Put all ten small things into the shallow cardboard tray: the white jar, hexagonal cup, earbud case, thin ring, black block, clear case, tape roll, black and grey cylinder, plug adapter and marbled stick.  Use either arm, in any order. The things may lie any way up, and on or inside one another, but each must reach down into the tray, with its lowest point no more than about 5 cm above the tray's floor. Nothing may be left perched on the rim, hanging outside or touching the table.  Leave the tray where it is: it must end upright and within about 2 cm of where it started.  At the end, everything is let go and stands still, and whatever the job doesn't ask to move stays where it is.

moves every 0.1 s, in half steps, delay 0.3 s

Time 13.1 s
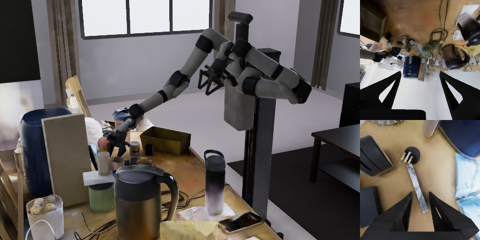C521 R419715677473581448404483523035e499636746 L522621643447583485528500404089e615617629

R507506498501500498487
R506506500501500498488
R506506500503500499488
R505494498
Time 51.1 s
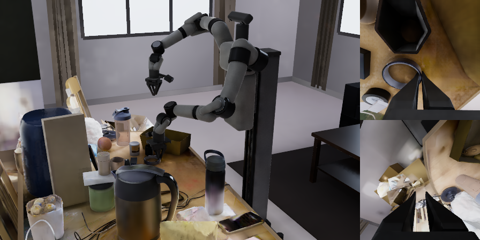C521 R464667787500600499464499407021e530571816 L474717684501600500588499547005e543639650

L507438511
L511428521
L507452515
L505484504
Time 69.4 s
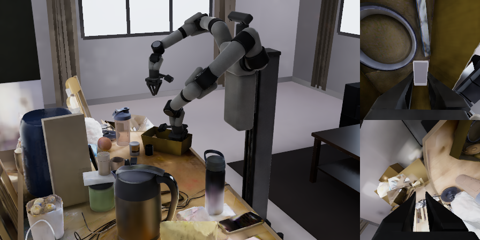C521 R464667787500600499464499407021e530571816 L501714721519592535542460582034e526611659

L489496507
L492496504
L494498500
L496500499
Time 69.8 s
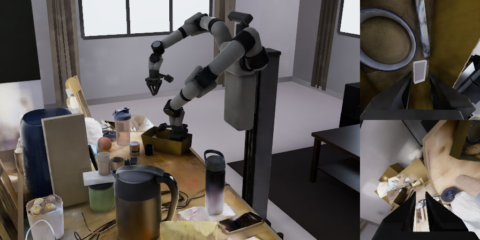C521 R464667787500600499464499407021e530571816 L501713722518592535542460582038e526610660

hold
hold
hold
L500488500
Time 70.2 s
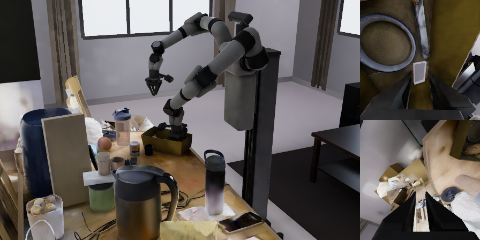C521 R464667787500600499464499407021e530571816 L500713722517592535542461582038e526609660

L500478500
L499460497499506502500
L502452490496512505500e494440504
L488440474492520510500e495418509
L474432465491530514500
L463446461491530514509
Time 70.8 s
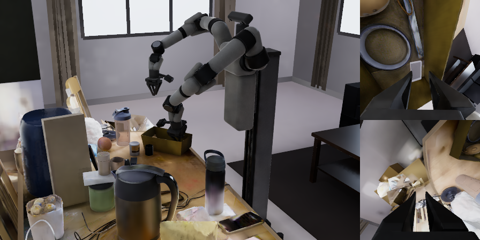C521 R464667787500600499464499407021e530571816 L499707723516592536545461580038e525605660

L456464450491526512509
L468480454493520508505
L459490449493520508500
L452496444492522510500
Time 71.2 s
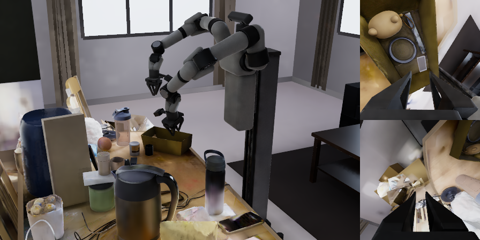C521 R464667787500600499464499407021e530571816 L493696718513595529563470571043e525591662

L456498450492518510500
L460502458495520509500
L458510453492524510500
L459510453492520510500
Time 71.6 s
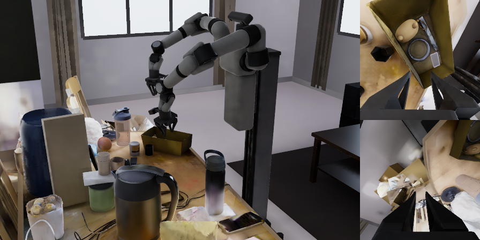C521 R464667787500600499464499407021e530571816 L483693708510597523575477562046e525587663

L461512456493520508500
L457516455492524510500
L462514459495520509500
L464518459495520507500
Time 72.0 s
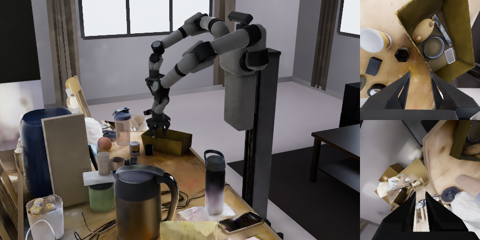C521 R464667787500600499464499407021e530571816 L474694700506598518585486551046e525586664

L461524456493524508500
L467524461493520508500
L469524463495520507500e498528495
L466526464495522507500e497534497
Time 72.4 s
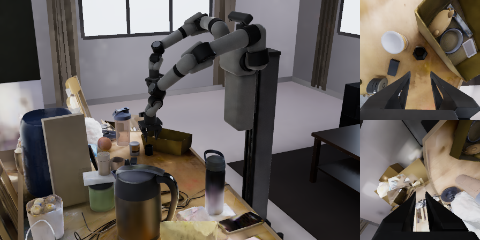C521 R464667787500600499464499407021e530571816 L463696691500599514592495538046e524587666

L467524462495518507500
L484516479497510503500
L491516488497510501500
L488516487499512502500
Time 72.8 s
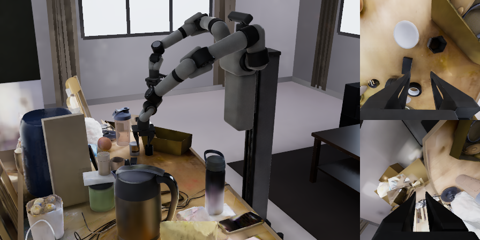C521 R464667787500600499464499407021e530571816 L454700682494599510597503524046e523592666

L487516483497510503500
L492516482497508503500
L495514492497508501500
L496514492
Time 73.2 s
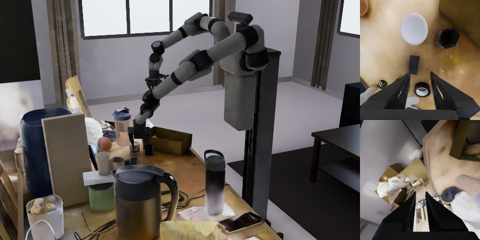C521 R464667787500600499464499407021e530571816 L450701679492599509598507517046e522595667

L498512493498504499500
L498512493500506500500
L498510495500506500500
L499510491498504499500
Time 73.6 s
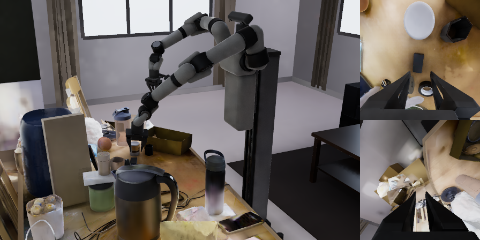C521 R464667787500600499464499407021e530571816 L447702676490599508599509513046e522597668

L501508496
L504508501
L504508501
L504506501
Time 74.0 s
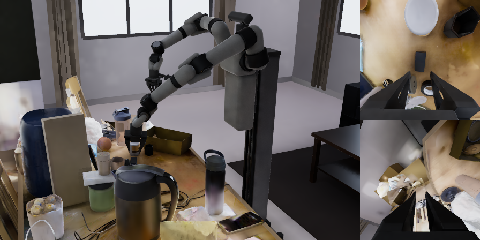C521 R464667787500600499464499407021e530571816 L446703674489599508599510510046e522599669

L506506502
L506506502
L504504501
hold
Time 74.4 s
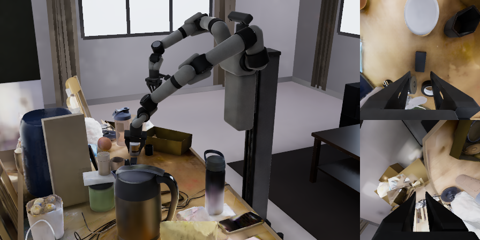C521 R464667787500600499464499407021e530571816 L446704674489599508599510509046e522599669

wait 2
L497522503
L493544508
L495552513
L499544515
L498530510
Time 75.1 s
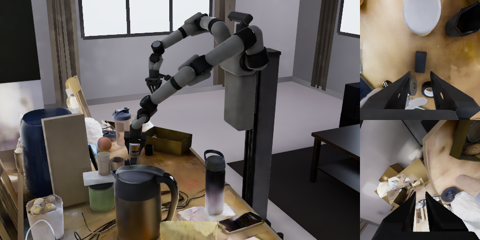C521 R464667787500600499464499407021e530571816 L445706674489599507599510509046e521602670

L498520506
L499514504
L499510504
L499504502500502500460
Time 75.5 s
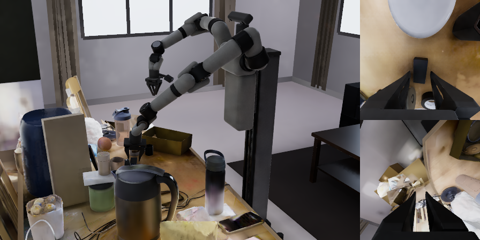C521 R464667787500600499464499407021e530571816 L445714676490599507599509509046e521610676

L499500502499502502460
L498498499499502502470
L498500499500500500471
L498498495499498502471
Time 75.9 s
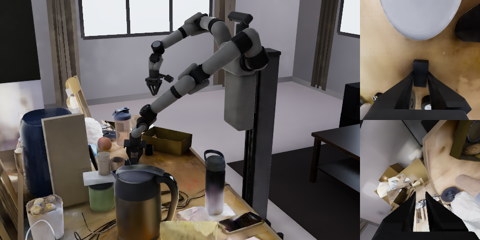C521 R464667787500600499464499407021e530571816 L445716676490599508599509509031e520612678

L499498496499500502471
L499488502
L497478490
L497460490
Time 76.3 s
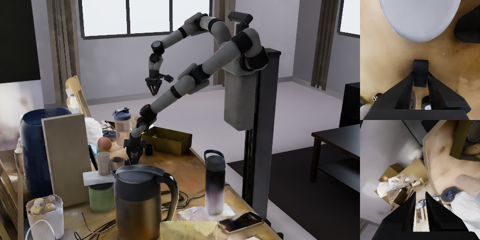C521 R464667787500600499464499407021e530571816 L445716677490599508599509508031e520611678

L499450491
L505434498
L512422502
L505448498
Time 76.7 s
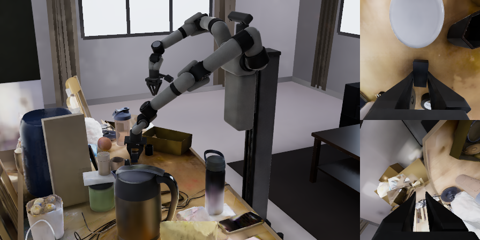C521 R464667787500600499464499407021e530571816 L446711679491599509599509507030e521606674

L496478488
L500500487
L502502490
L501502492
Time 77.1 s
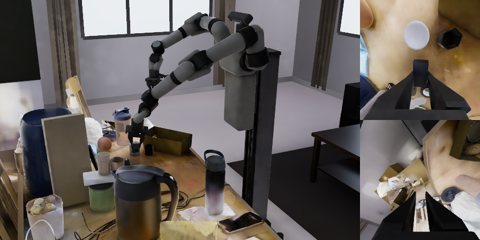C521 R464667787500600499464499407021e530571816 L447700681490599509599510507030e522596669

L501500492
L500500494
L500500494
hold
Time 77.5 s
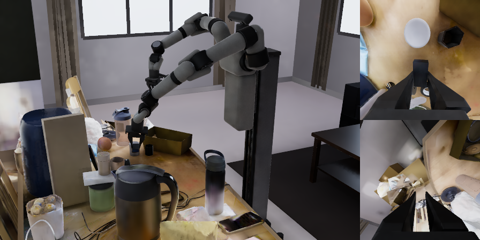C521 R464667787500600499464499407021e530571816 L447700680489599508599510507030e522595669

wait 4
L511462510504486495490
L525424520505472491490
L531424531505472493490
L536444541506476496490
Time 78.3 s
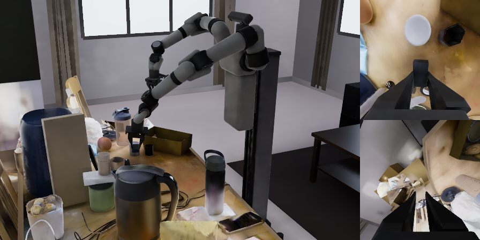C521 R464667787500600499464499407021e530571816 L448700680490599508599509510030e522594668

L548464545506478494490
L528478529504488495490
L521482529503488497490
L539488540504480495490
